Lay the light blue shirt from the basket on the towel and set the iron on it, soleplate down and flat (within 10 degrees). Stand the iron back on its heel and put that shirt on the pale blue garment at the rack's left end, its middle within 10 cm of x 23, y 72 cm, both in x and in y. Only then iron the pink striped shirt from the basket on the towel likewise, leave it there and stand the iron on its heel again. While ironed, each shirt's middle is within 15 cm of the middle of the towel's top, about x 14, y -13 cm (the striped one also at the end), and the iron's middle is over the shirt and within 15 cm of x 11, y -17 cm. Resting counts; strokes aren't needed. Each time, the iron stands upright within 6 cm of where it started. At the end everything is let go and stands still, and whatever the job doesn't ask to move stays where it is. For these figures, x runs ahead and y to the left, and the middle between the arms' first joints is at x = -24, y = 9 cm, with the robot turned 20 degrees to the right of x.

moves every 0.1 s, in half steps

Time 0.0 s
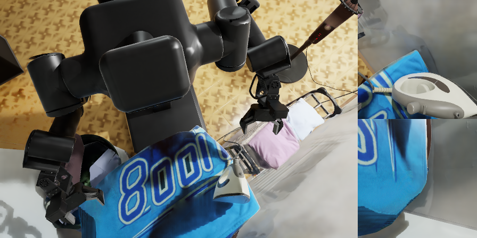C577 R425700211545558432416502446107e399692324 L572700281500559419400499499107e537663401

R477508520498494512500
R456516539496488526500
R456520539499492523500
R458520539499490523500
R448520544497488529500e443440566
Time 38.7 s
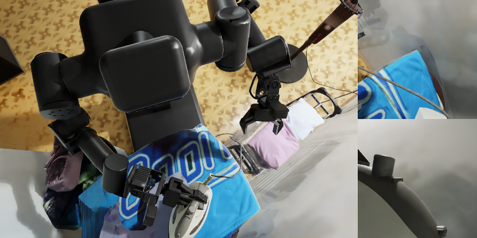C577 R521685227595507470473566430024e400694293 L572700281500559419400499499107e537663401

R553478538464488507490
R552482533464490507490
R552486533465490506490
R552492533464490507490
R552494533464490507490
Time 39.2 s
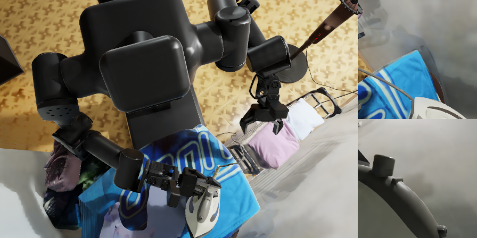C577 R533691237596513476473538411024e404694287 L572700281500559419400499499107e537663401

R553492532464490507490
R553490532464490507490
R555490532465490506490
R555490532465490506490
R555490532464490507490
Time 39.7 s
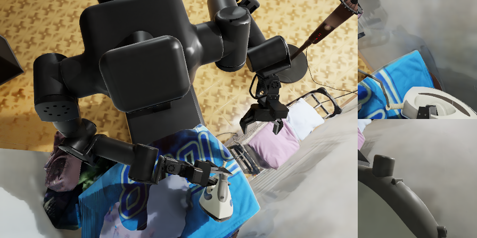C577 R545698246596520480479507403024e410693281 L572700281500559419400499499107e537663401

R555490532464490507490
R555492532464488507490
R553492532467490506490
R536482518479494502490
R528484511486496498490
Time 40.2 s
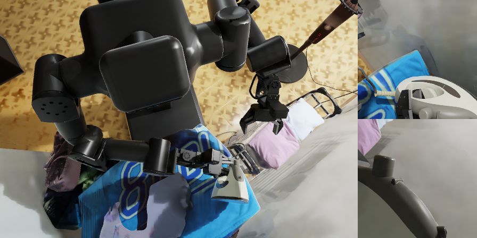C577 R555703253595526482487482402024e417692275 L572700281500559419400499499107e537663401

R523492505484496497490
R519486506489496496490
R515482500494498494490
R512484495494500492490
R511486497496500492490e504494487
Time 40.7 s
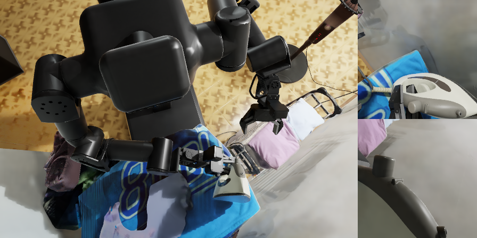C577 R557708254595526482488477403024e419692274 L572700281500559419400499499107e537663401

R511480499498500493490e504492482
R507484498497498495490
R505488497495500494490
R505490497
R505494497
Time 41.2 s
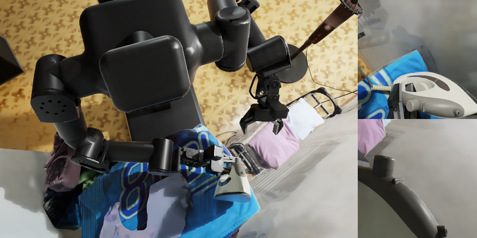C577 R557708254595524482488476404024e419691273 L572700281500559419400499499107e537663401

R505496497
R503498499
R503496499501500498521e501496490
R503496499500500500521e501494490
R503496499498498499517
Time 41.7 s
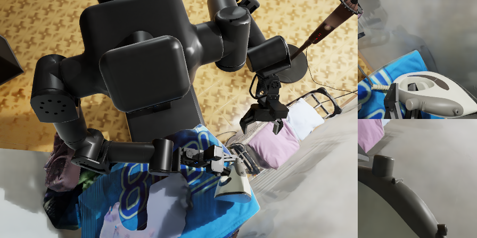C577 R558709254596523482488476404041e419691272 L572700281500559419400499499107e537663401

R501496498498500499505
hold
R501496498
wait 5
R489496503
R478494503
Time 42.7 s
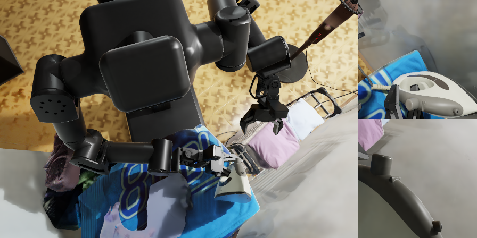C577 R556707254596523482488475404044e418690272 L572700281500559419400499499107e537663401

R471496505 Le520480510
R469498505 Le527474513
R471496505 L501504504
R472494504
R471494505
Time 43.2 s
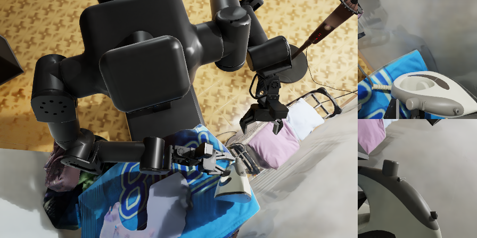C577 R549706255596523482488475404044e410690272 L572701281500559419400499500107e540660403

R470496503 Le528472511
R472496504 Le534468513
R472496504 L501504504
R471496505
R470496503
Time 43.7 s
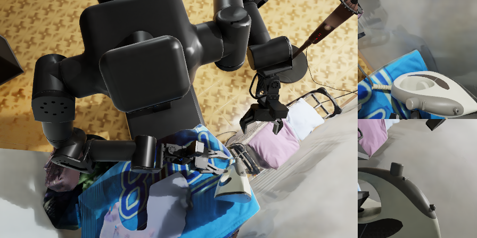C577 R542704257596523482488475404044e403689273 L572701281500559419400499500107e543657404

R470496503 Le523476507
R470496503 Le527474507
R471496505
R472494504
R471496499500500500506
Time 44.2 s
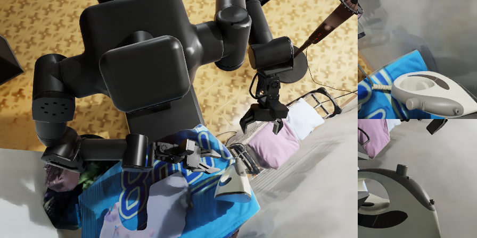C577 R535703258596523482488475404045e396686273 L572701281500559419400499500107e546654405

R470498495500502500506
R471498493 Le518482504
R471498493 Le518482504
R471498493499502502500
R471500493
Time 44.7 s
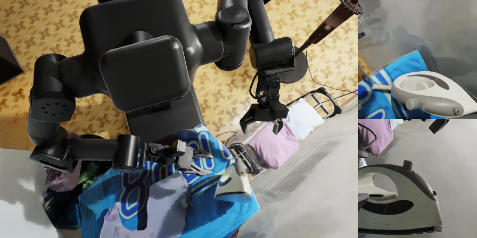C577 R528702256595524481487474404049e389683274 L572701281500559419400499500107e548652405

R471498493500504500500e474494515
R471498493e474494517
R473500493500502500508
R472502489497502501508 Le516486503
R472502489497504501505 Le516484503
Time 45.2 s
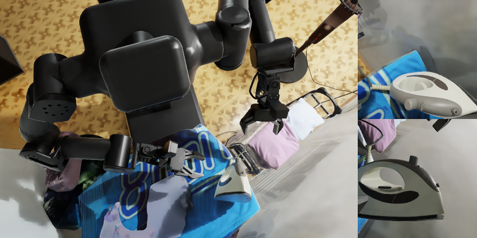C577 R521702254595524478485473405056e383681276 L572700281500559419400499499107e549651406

R472500489
R472500489499502502500
R473502487499504502500
R473500487
R472502489497502501500
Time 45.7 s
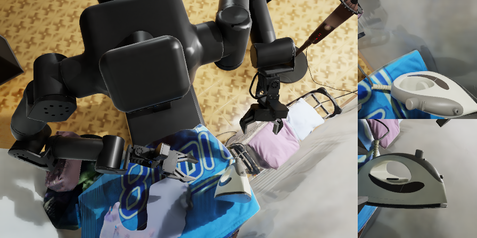C577 R514702251594524475483471406057e377677276 L572700281500559419400499499107e550650406

R473502487497502501508 Le515486500
R472500489499504502508 Le516484501
R473500487499504502505
R472502489
R473502487497504501500e479486514
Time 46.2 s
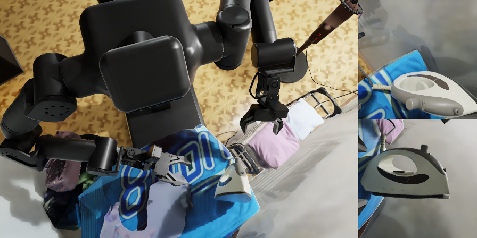C577 R507701247593525473481469407064e372672277 L572700281500559419400499500107e551648406

R471504486e481488515
R471502491
R472502489499504502500 Le515486500
R473502487497504501508 Le515486500
R472502489498502499508
